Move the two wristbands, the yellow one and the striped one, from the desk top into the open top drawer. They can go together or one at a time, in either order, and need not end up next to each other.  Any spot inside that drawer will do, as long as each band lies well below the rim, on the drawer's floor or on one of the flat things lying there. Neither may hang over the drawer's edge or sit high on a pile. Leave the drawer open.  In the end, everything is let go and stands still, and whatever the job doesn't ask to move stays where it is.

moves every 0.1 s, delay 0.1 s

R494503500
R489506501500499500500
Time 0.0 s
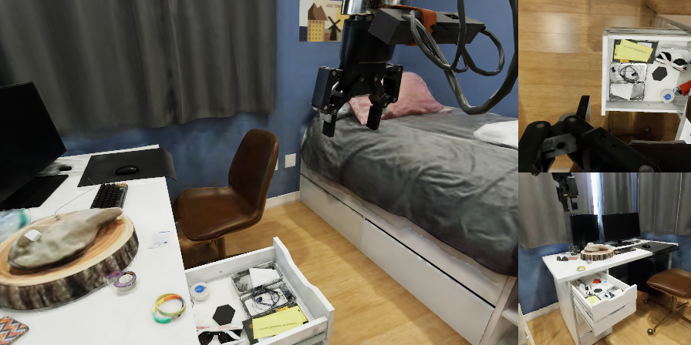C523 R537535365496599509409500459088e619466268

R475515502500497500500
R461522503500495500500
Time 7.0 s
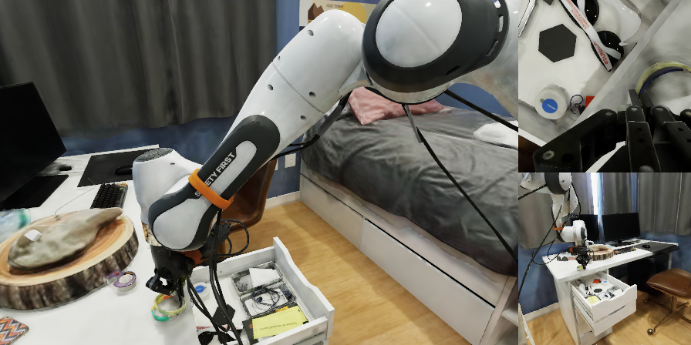C523 R450629372499600501447501415005e548501343

R534455548499479498495
R546471562498474498495
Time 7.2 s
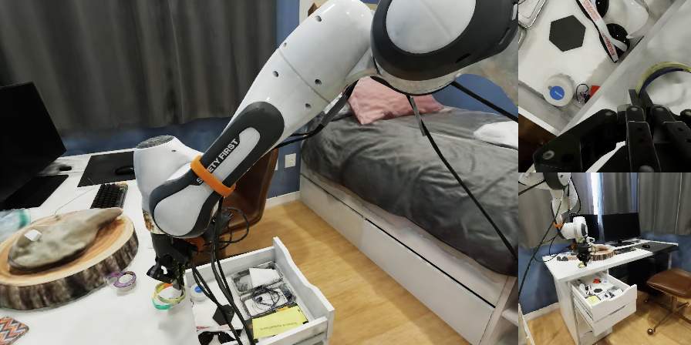C523 R451623377499600503452502412005e551498344

R550487568497470498495
R545513559496468498495
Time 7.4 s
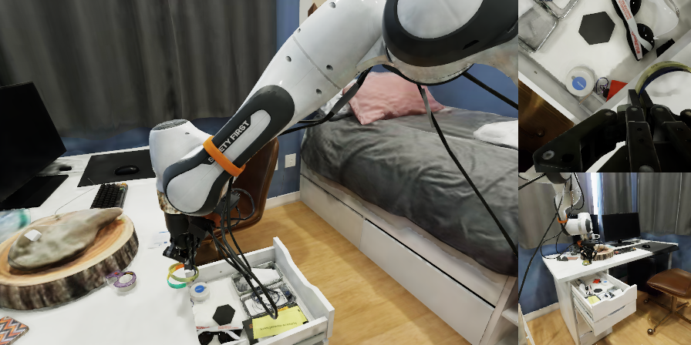C523 R458619387499600503463503407005e555496347

R536533548497467498495
R519547527497469498495
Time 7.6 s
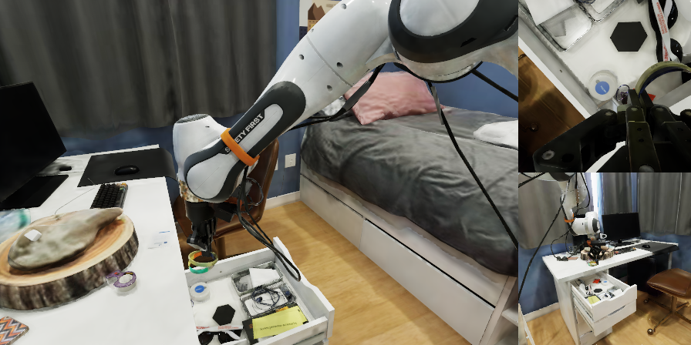C523 R466620398500600503477503403005e559496351

R503555512497472500495
R491551503497478501495
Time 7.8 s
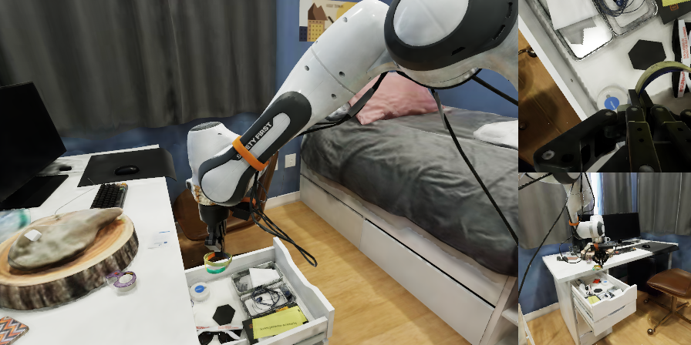C523 R472627402502600502491503400005e560499354

R486544502497484501495
R486531505498490502495
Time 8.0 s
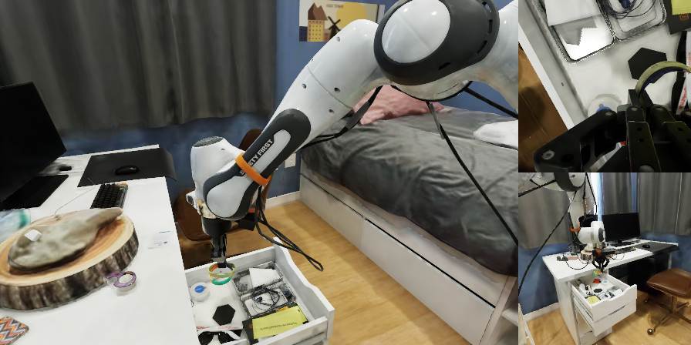C523 R472636401502600501501501400005e559504357

R486520508499493502495
R488510509500496502495
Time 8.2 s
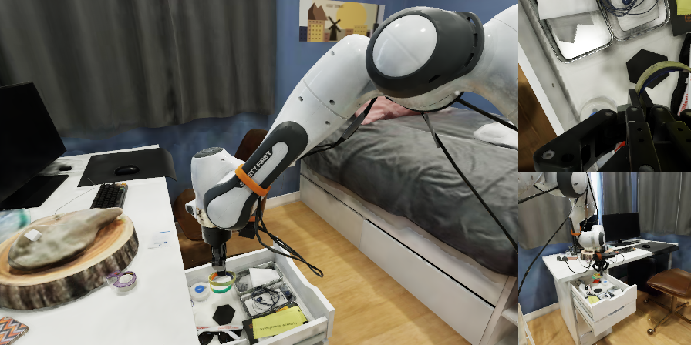C523 R472641400501600500505500400005e558507358

R490503510500497501495
R491500510500497501495
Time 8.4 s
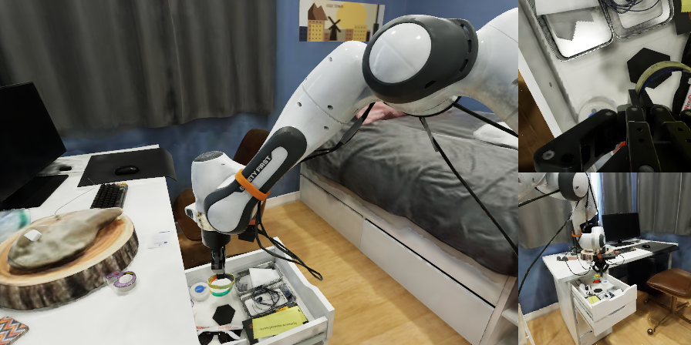C523 R471643400501600500506500400005e558509358

R492499509500497500495
R493499509500497500495
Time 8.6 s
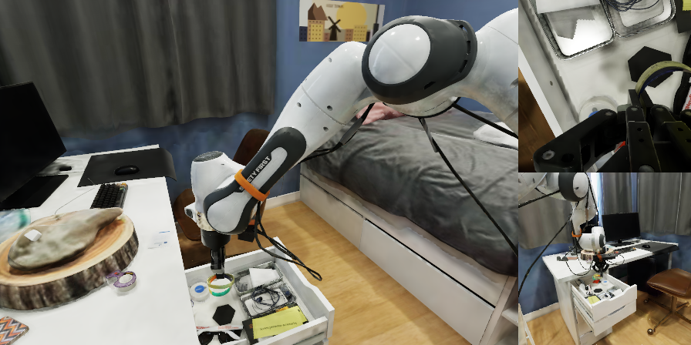C523 R470642401501600501506500400005e557509358

R493500508
R495501507
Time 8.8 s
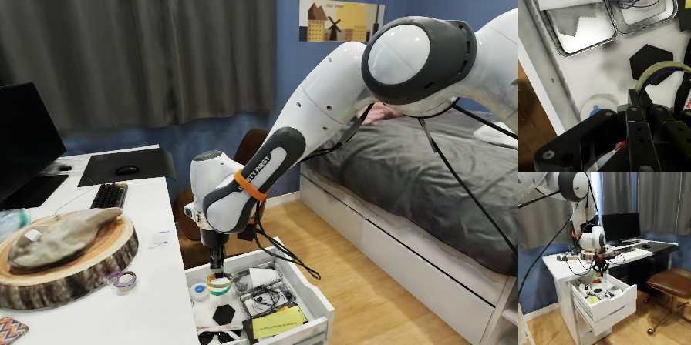C523 R470642401500600501507501400005e557510358

R498502504
R500501502
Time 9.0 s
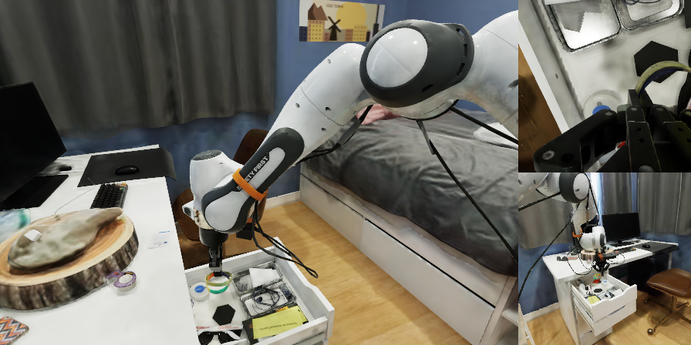C523 R469642402500600501508501400005e557510359

hold
hold
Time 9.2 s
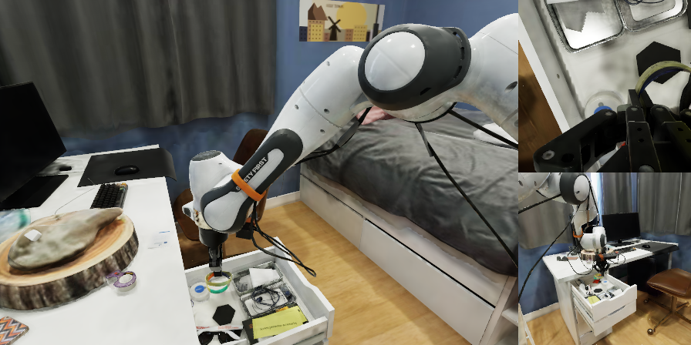C523 R469643403500600501509501400005e557511359

R501498498
R501499498
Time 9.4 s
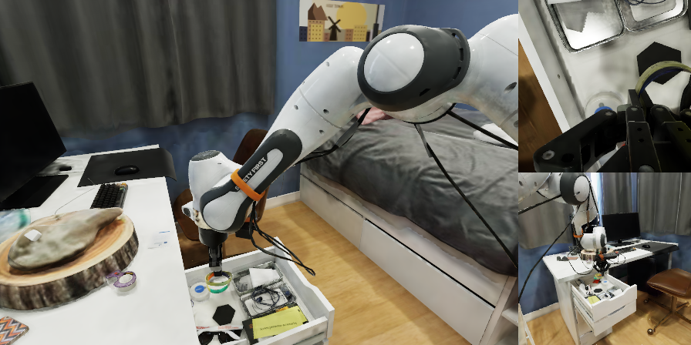C523 R468643403501600501509501400005e556512359

R501499498
R501499498
R501499498
R501499498
R501499498
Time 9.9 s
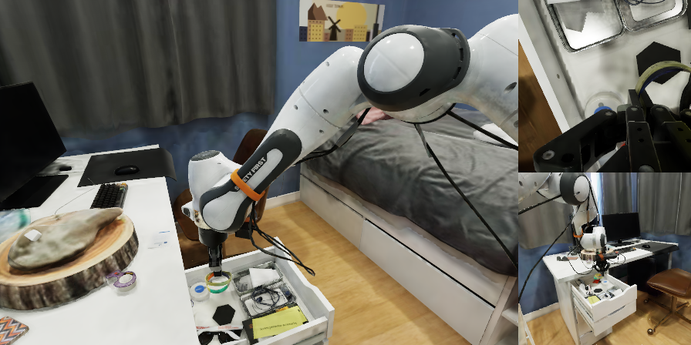C523 R468643403501600501509501400005e556512359

R501503498
R500507499
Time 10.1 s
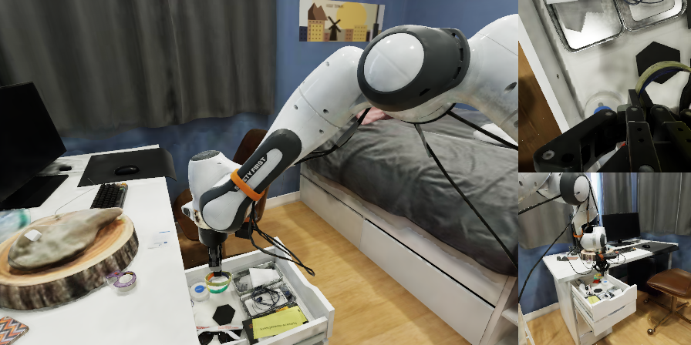C523 R468643403501600501509500400005e556512359

R500518498
R499528499
R498537500
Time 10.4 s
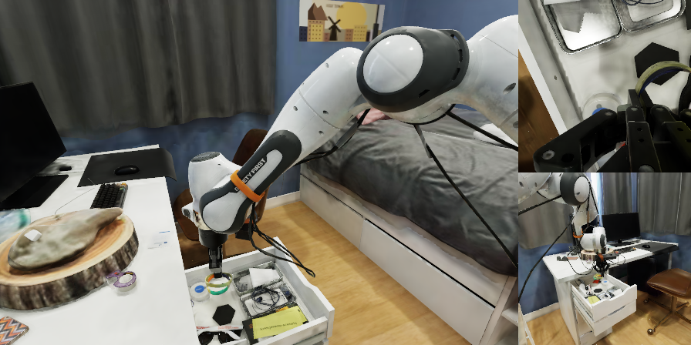C523 R469644402501600500509500400005e556513359

R495542503
R492541505
